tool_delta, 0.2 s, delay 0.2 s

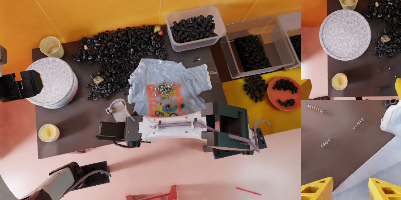R -84 792 131, -16 92 36, 80 -9 60, 39. L -359 514 187, -9 88 47, 98 0 20, 94. Camera 834, 0 96 27, 100 0 0

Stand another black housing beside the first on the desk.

R492561482503469524494 L500500500
